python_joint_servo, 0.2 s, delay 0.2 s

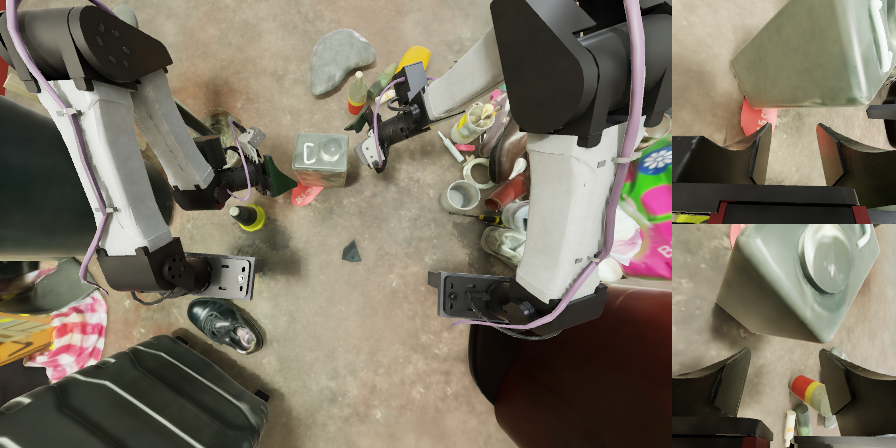R joints 23 147 72 0 -53 -116, 354 -4 152, -16 80 -57, 61 54 58, 80. L joints 6 154 26 75 50 2, 247 174 134, 46 -73 -51, -42 -68 60, 52. Camera 67 5 741, 11 5 -99, 7 -100 -4
right.servo_j([0.401, 2.567, 1.265, -0.001, -0.932, -2.024])
right.gripper.move(0.080)
left.servo_j([0.101, 2.693, 0.456, 1.310, 0.881, 0.028])
left.gripper.move(0.052)

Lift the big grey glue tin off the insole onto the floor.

right.servo_j([0.402, 2.569, 1.269, -0.025, -0.932, -2.025])
left.servo_j([0.103, 2.683, 0.456, 1.287, 0.884, 0.034])
